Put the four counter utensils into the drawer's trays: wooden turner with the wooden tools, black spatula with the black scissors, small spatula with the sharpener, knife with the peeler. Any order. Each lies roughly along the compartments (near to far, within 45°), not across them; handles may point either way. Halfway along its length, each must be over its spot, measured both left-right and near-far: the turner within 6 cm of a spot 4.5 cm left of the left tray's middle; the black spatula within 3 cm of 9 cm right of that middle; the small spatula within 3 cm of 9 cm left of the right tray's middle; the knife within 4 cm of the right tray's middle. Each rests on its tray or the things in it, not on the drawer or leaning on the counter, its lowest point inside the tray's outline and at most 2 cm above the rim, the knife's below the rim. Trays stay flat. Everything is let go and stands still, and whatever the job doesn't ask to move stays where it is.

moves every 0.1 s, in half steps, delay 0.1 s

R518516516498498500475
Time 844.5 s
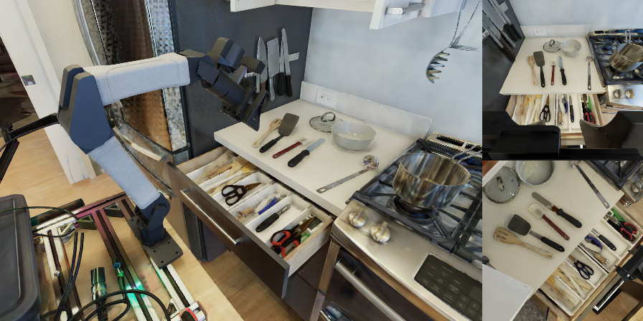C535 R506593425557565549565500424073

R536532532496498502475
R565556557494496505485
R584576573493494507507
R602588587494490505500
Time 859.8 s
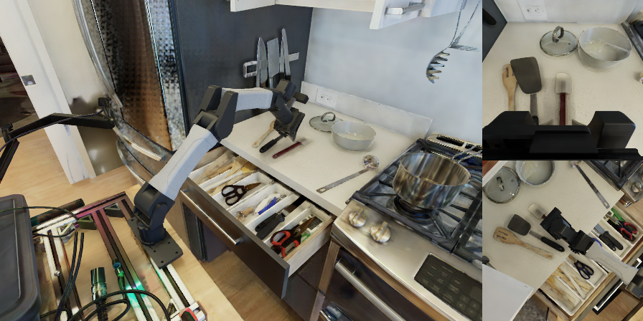C535 R549640485551572546567499426039

R494506499
R496502502
R496502502
hold
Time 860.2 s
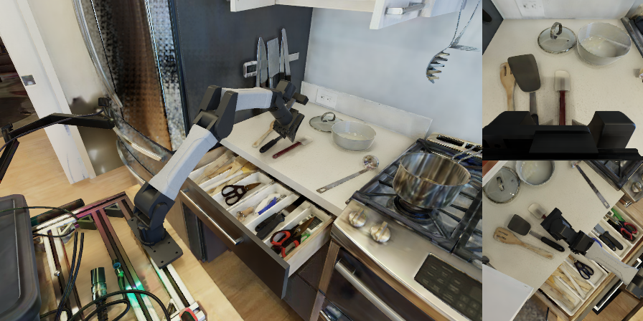C535 R548640485551574544566499425039

hold
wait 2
R506514503
R511528509502500498500
R513542511
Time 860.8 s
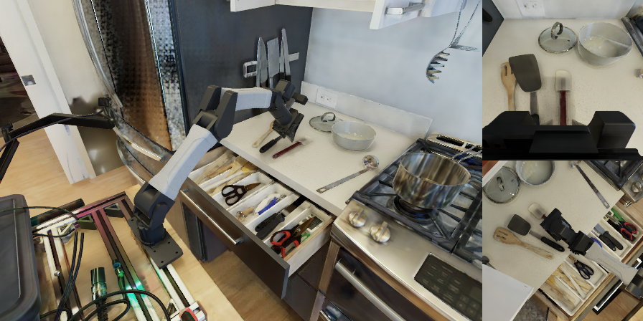C535 R547641485551574544566499425039

R516552514
R515550512500500498500
R513546511
R513532511
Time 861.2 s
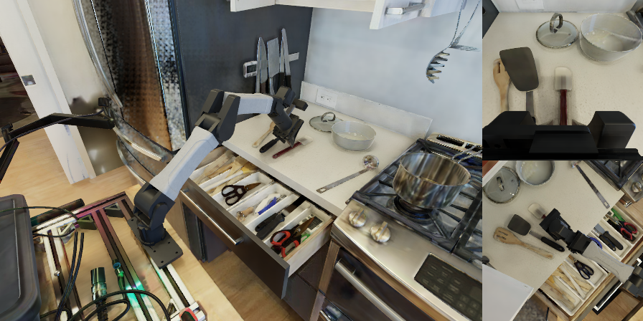C535 R548648485550575543566499425039

R516512514506500495500
R518498516508500495500
R518498514506500495500
R515500512506500495500
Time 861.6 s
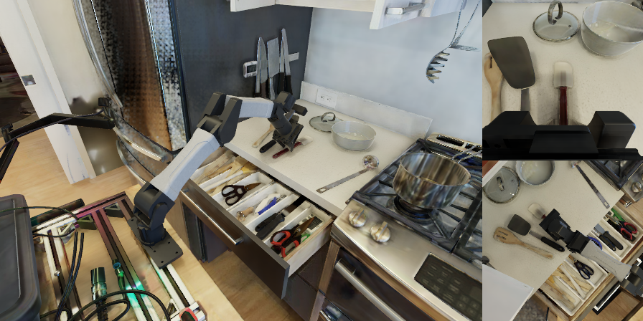C535 R548652485550576542566499425039

R513498511506500495500
R511498509
R511498509
R511498507
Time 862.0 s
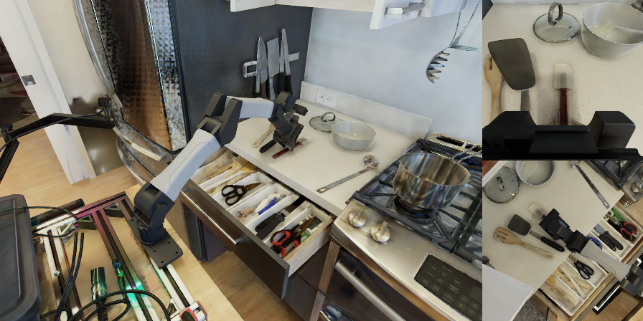C535 R549652486550575543566499425039

R509500505
R506502503
R504502502
R502504498
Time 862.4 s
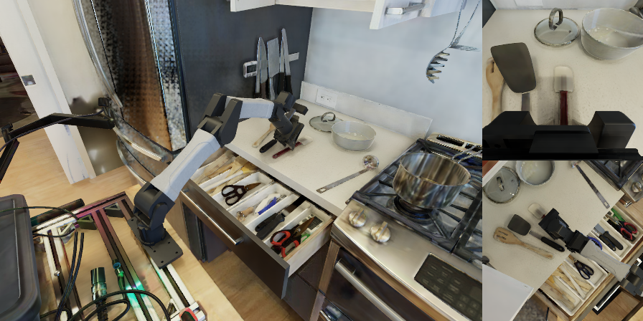C535 R550652487551574544566499425039

R500504498
hold
hold
R500500498498500502460
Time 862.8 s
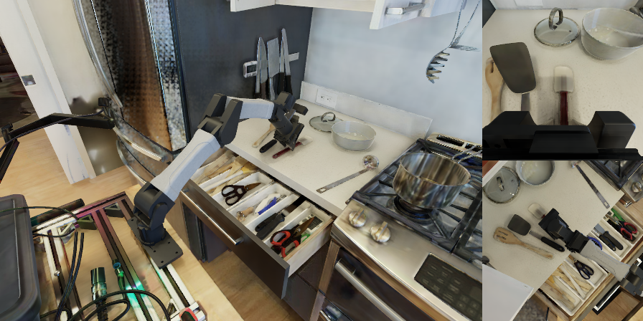C535 R550652487551573544566499425039

R500500498498500502460
R500498500500500500474
R496498498498500502484
R496498496498500502484
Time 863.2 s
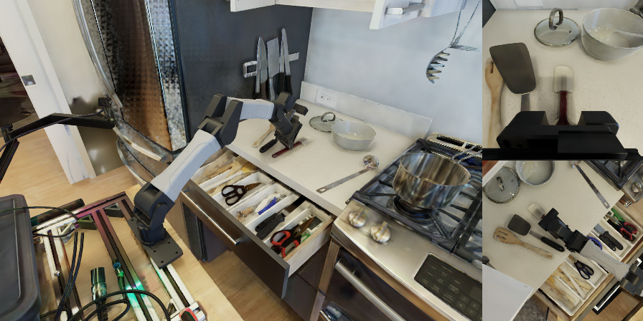C535 R550652488552573544566499425016

R498496496498500502484
R493468489
R486440481
R469410459
R453380437
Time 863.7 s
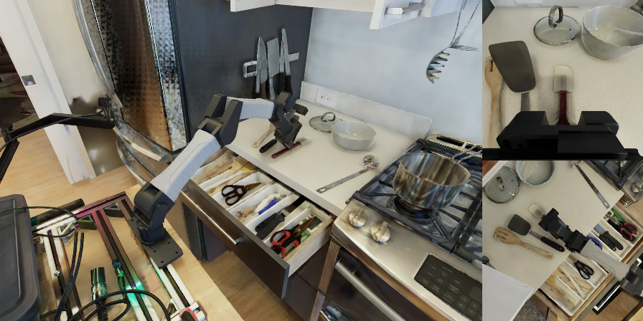C535 R549652486550575543566499425016

R436362408505500493490
R435352400515500486490
R425374381518500482490
R422398376520498480490
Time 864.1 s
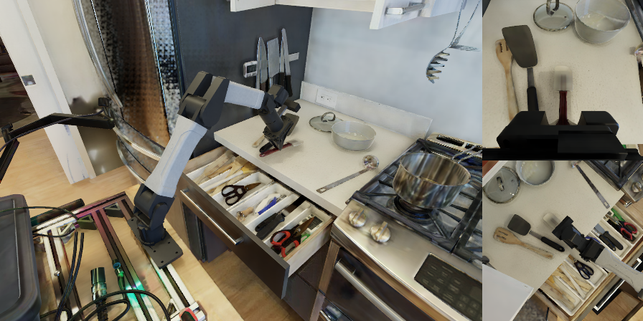C535 R534640468546580538566498425016

R413432371518496482490
R409454369516496484490
R414476379515496486490
R421490388513494489490
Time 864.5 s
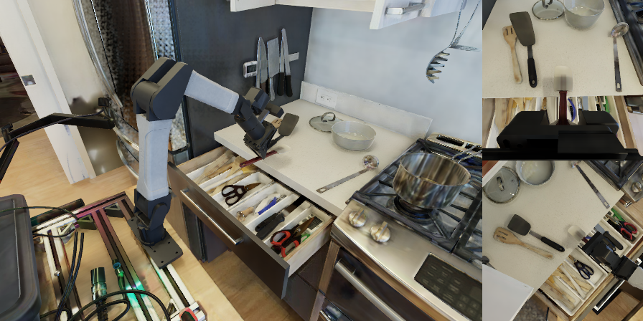C535 R516635442547579538565498424016

R440508414507494493490
R454524433504494496490
R478536464500494500490
R494546483498494504490
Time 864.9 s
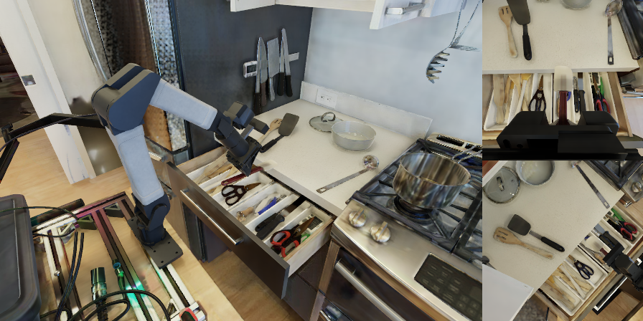C535 R503640424545582537565499424016

R508524501
R513510509504494496490
R511494511507494493490
R511488513507496491490
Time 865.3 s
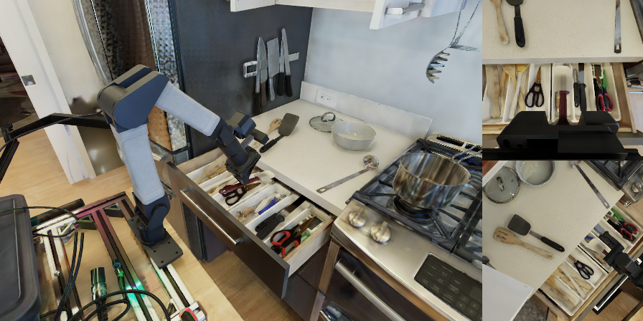C535 R502646422541585534565499424016

R511488511507496491490
R509488509507496491490
R507490507505498493490
R505492506504498496490
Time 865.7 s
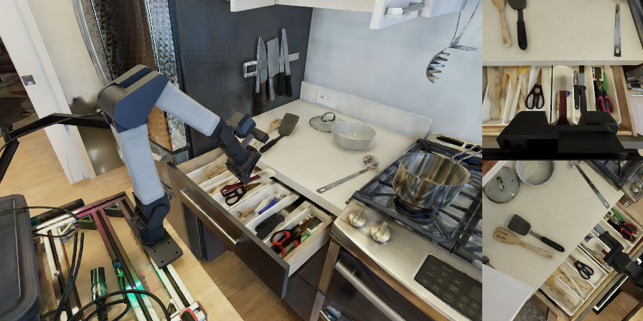C535 R503646423542583536566499425016

R502492504
R502492502
R500494500
hold
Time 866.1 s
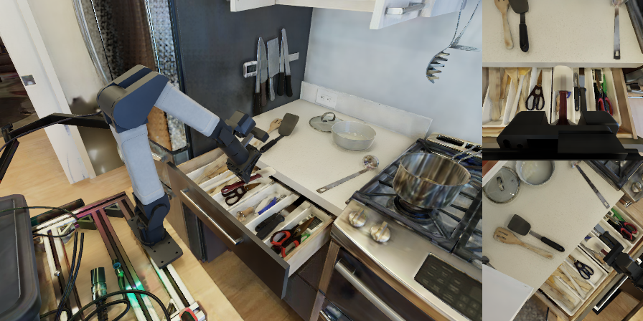C535 R503645423543582538567499426016

hold
hold
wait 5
R493540493496500504490
R487578487493500507490
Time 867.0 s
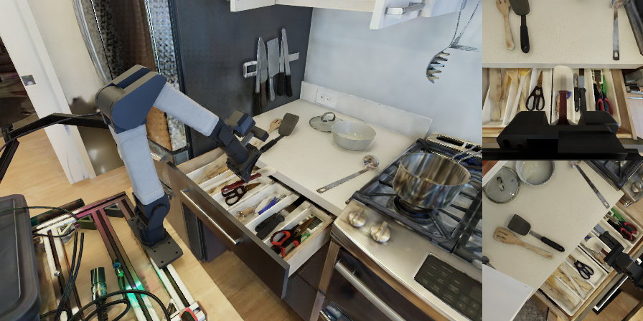C535 R503645423543582538567499426016

R495606492491500511490
R506614503489500513490
R542580534496500504490
R571544561505500493490
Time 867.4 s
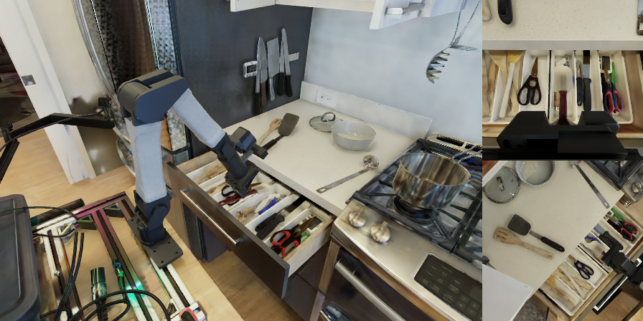C535 R500661420535588531567499426016

R600512586518500480490
R615496598529500469490
R600508586534500462490
R580524570534500460490
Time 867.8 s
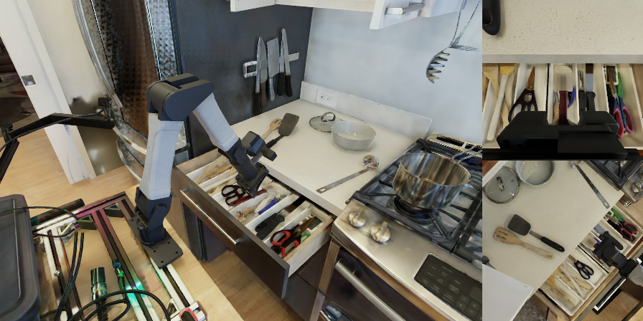C535 R511666430541584536567499426016

R551540545531500466490
R531546525525500471490
R513544511516500480490
R504540504511500487490
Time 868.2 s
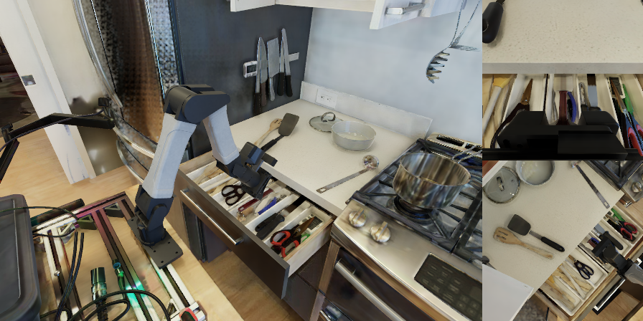C535 R516675434550574545567499425016

R502532502504500496490
R500532498498500500490
R500524500
R502518502
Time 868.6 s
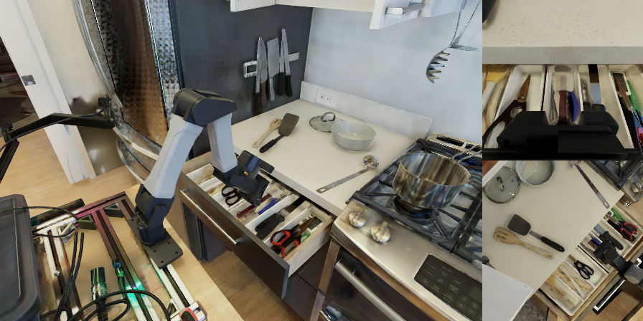C535 R515680433551573545567499425016

R506510503
R507508505
R507508505
R507508505
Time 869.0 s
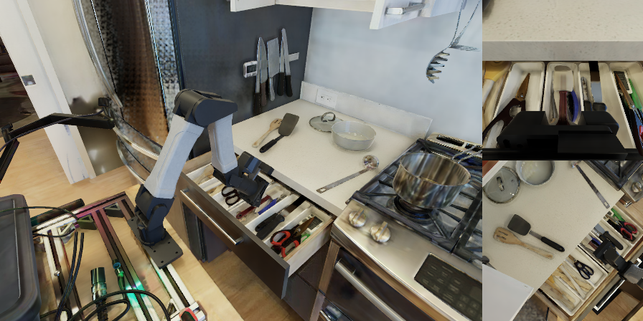C535 R514681432551573545567499425016

R507506505
R509500505
R506498503
R502500500
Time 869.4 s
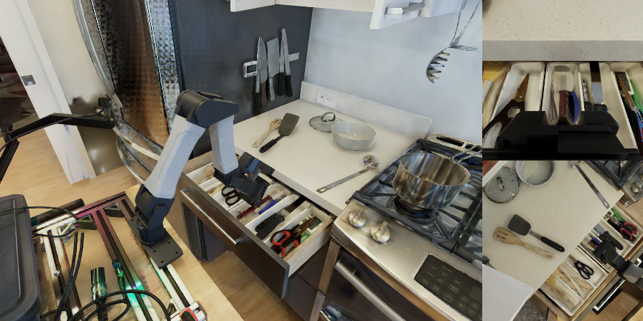C535 R515682433551573545567499426016

hold
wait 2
R500500498500500500516
R500500498500500502516
R498500500500500502516
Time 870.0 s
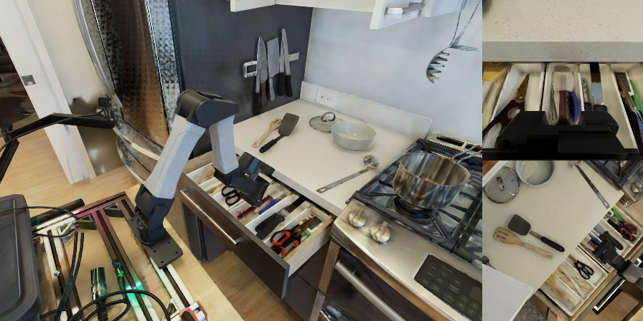C535 R515682433551573545567499426024

R498500498
R493462509500498500500
R486426520
R480372538500496500515
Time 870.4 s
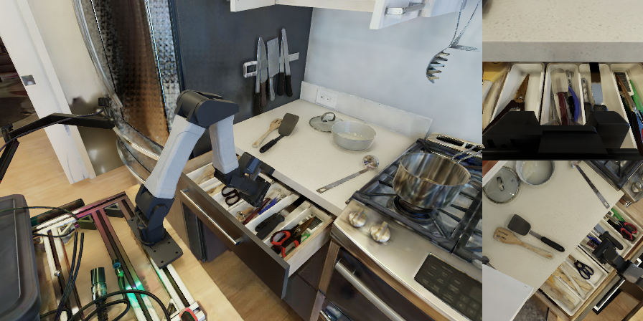C535 R515680433551573545567499426032

R476336559502494500515
R478330577500494502509
R478342579495494509500
R485378584487494513500
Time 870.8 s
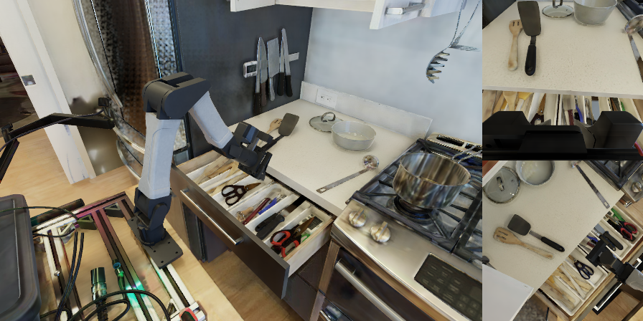C535 R516653447553566553571499430048

R489408586482492518500
R505448600478492520500
R518488611476490523500
R526538610472490523500
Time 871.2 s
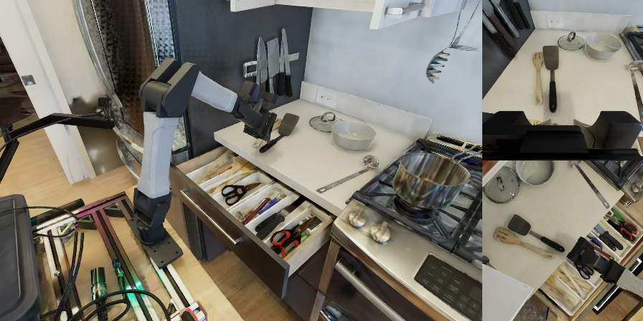C535 R522629470551564558576499435048

R528564606471488525500
R524574588472488523500
R518572576474488521500
R494554533478490517500
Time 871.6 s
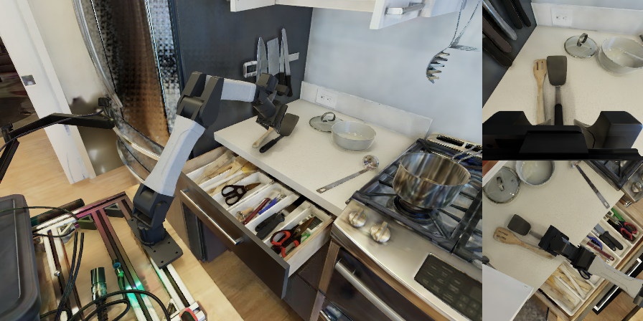C535 R533635493545570556579499438048

R476538501481492514500
R461528476483494514500
R468516483489494511500
R475512489491496509500
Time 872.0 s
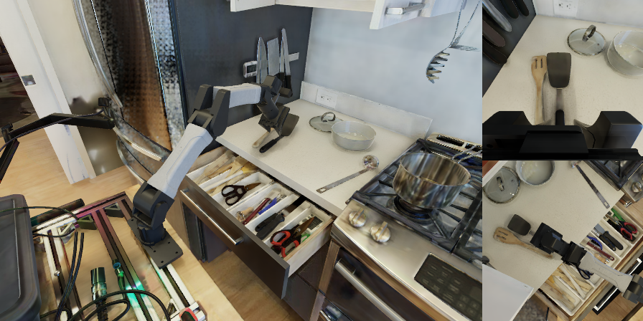C535 R534639496541574553580498440048

R477508490493496507500
R481504494495496507500
R486500500
R492496501
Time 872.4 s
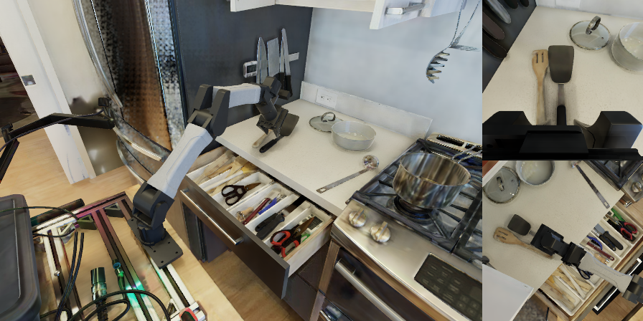C535 R532641494538577551581499441048

R500494502
R504492504
R504492504
R506492503
R506492503
R504492504
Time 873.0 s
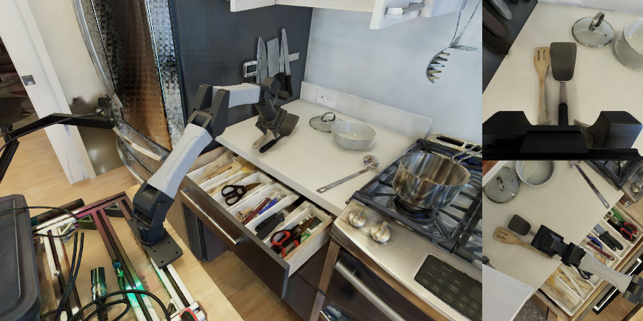C535 R531641494537578551581500442048

R504496502
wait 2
R507512505502500498500
R509526511
R511540513
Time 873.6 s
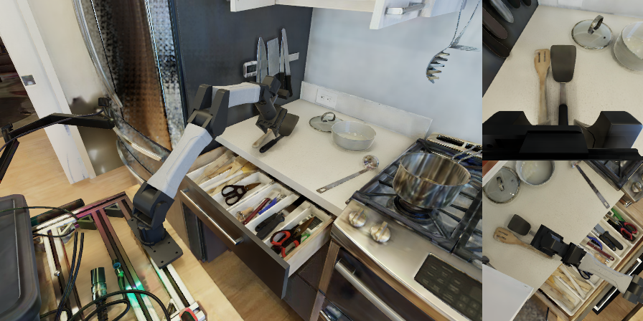C535 R531640495537577551581499442048

R512554515
R509562513
R507564511
R507556509
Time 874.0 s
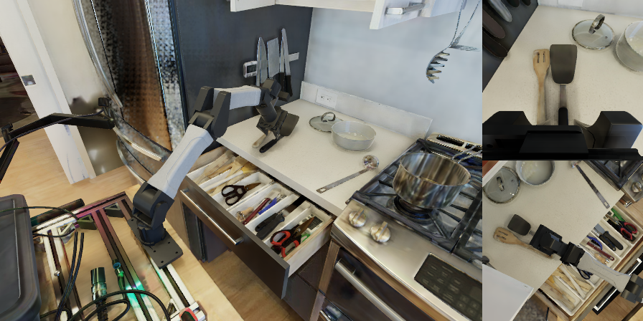C535 R532644496538577552581499442048

R505548508
R504542504
R502540504
R500540500
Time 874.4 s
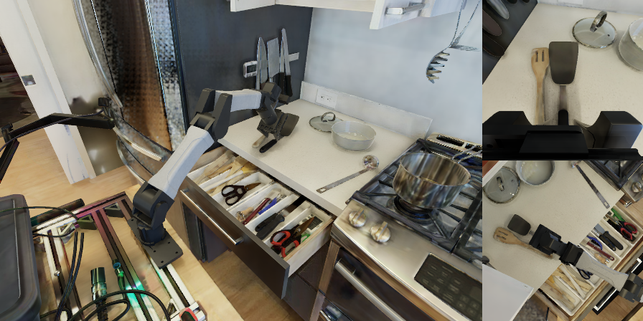C535 R533646497538576553581499442048

R500542498
R498544496494500503500
R498542496494500503500
R498542496494500503500
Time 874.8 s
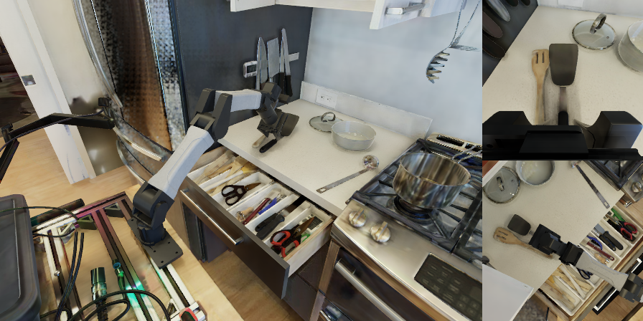C535 R533646498538575553581499442048

R498538496494500503500
R500530496
R500518498
R502504500
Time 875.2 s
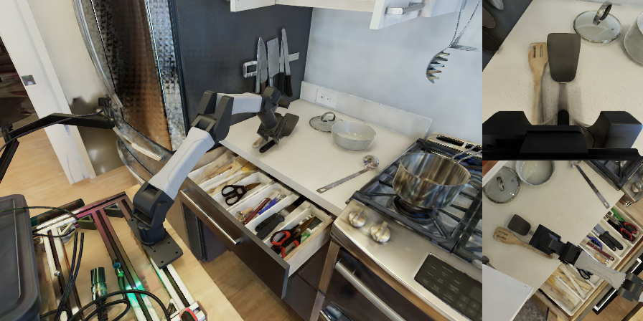C535 R533651497537577551582499442048

R502496502
R502496502
R500496502
R500496502
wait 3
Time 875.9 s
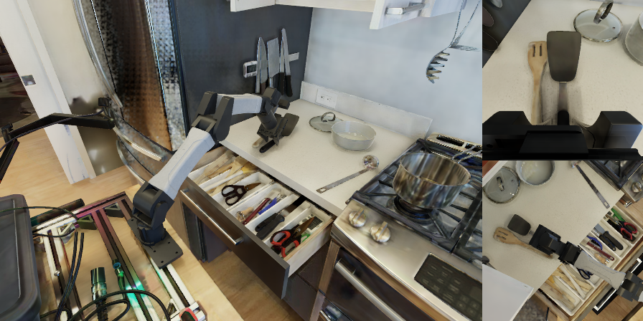C535 R533652497537577551582499442048

R498498500500500500460
R500496500500500500460
R500496500500500500465
R500496500500500500477
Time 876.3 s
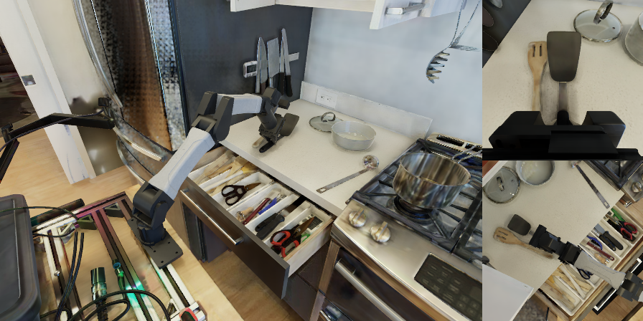C535 R533652497537577551582499442023

R500496500500500500477
R500496500500500500477
R493470495
R487446487
R468418467
R452390447500502500490
R431372423
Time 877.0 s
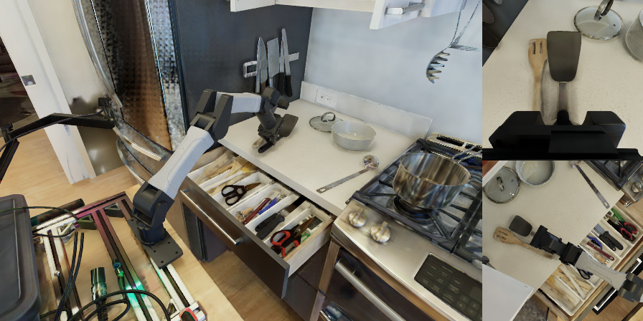C535 R530651494535580549582499442023

R429362417510504495490
R417380400510506495490
R412402395510508495490
R403438384504510500490
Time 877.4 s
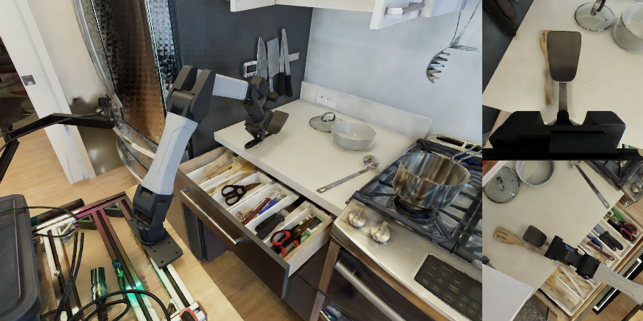C535 R515636477533582546582499443023

R398462378500510502490
R400484378495510507490
R402498380493510509490
R411516389489510511490
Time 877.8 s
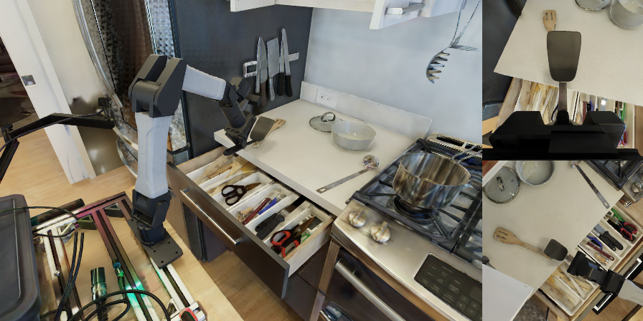C535 R497633456531585542581499442023

R412534393484510516490
R423550406478510519490
R433558417474510521490
R449556435476510519490
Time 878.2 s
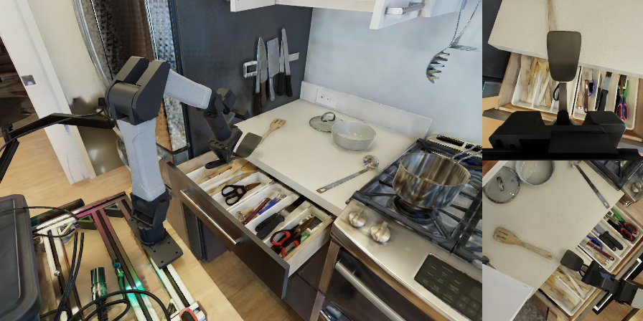C535 R483640439524592531580499440023

R460552450478508519490
R474536469485508512490
R483524478491506509490
R486510483494506505490
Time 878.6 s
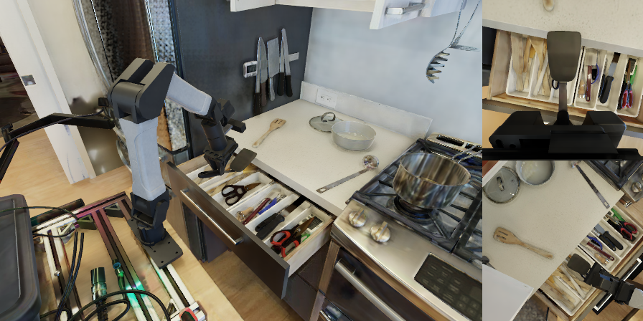C535 R479645434519595523579499439023

R491504489496504504490
R491504489496504504490
R491504489496504504490
R493504489
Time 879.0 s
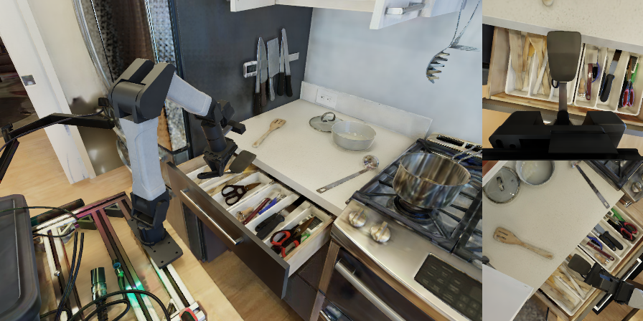C535 R479646434518596522579499439023

R493504491
R495502492
hold
hold
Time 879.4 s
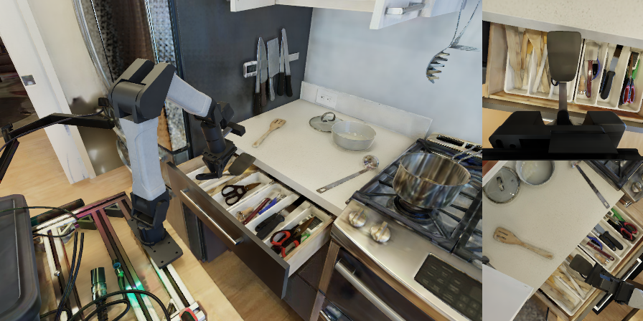C535 R478647432517596520578499438023

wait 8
R496532496494500505490
R489564489485500512490
R496592496481500514490
R505606506482500516490
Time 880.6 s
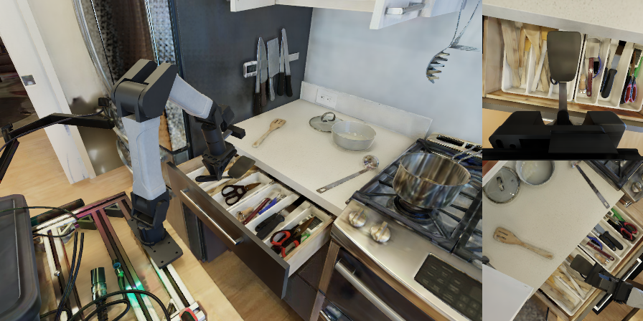C535 R477651431515598516578498438023

R539586540497500506490
R571560575513500495490
R607538613532500478490
R625530629543498469490
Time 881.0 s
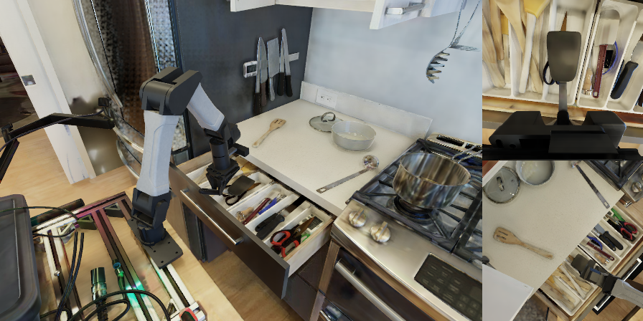C535 R480665433509599507577498436023

R613538616544496465490
R597550596542494465490
R570550567539496468490
R547550545535496470490
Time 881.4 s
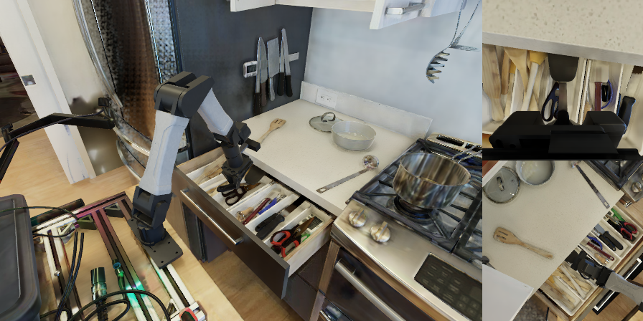C535 R494671448522594527577500436023

R529540525527496475490
R522530522524498477490
R520520520522498480490
R518514518520498480490
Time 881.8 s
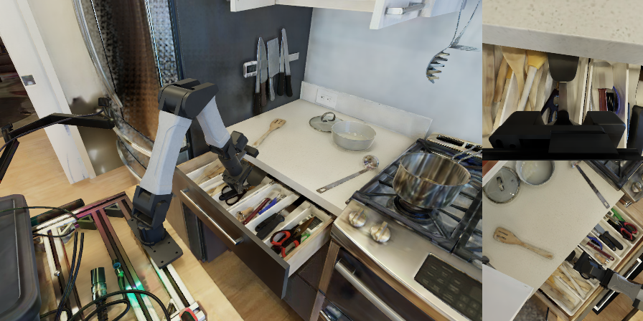C535 R495678448529588537577501437023

R516520514516498482490
R513528511512498485490
R513522513509498487490
R513514513507498489490
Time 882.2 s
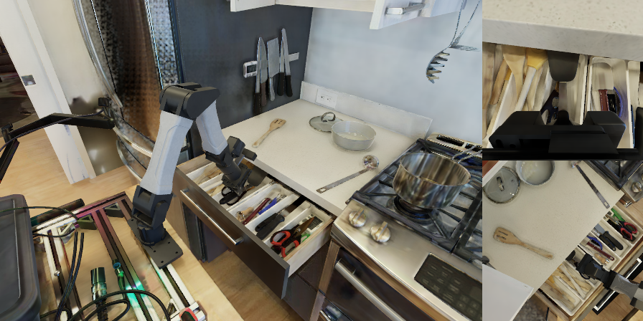C535 R495681448534584542577501436023

R514504515505498491490
R512502515505498491490
R509506509503498494490
R507506507501498494490
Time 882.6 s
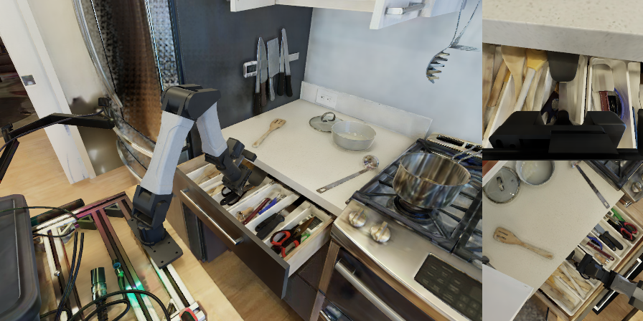C535 R496682449536582544577501436023

R505506506
R502504504
hold
hold
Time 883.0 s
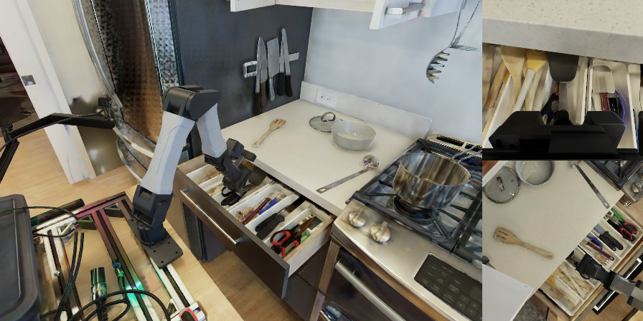C535 R497682450537581545578499437023

hold
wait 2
R500500500500500502516
R500500500500500502516
R500498500500500502516
